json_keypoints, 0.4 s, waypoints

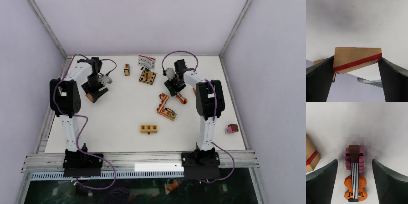R 420 -203 21, 28 26 -92, 67 -74 -1, 54. L 361 308 57, -6 15 -99, -71 -70 -6, 63. Camera -154 -36 928, 48 -3 -88, -2 -100 2
{"right": {"points": [386.8, -234.1, 131.9, 395.7, -175.6, 21.2, 444.9, -230.3, 20.7]}, "left": {"points": [368.6, 290.8, 175.8, 331.6, 279.2, 54.9, 390.3, 337.8, 59.8]}}

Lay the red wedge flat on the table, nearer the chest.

{"right": {"points": [386.0, -234.4, 131.6, 395.5, -175.5, 21.1, 445.1, -230.4, 20.9]}, "left": {"points": [359.7, 288.3, 143.2, 324.0, 297.2, 27.2, 354.5, 325.6, 27.4]}}
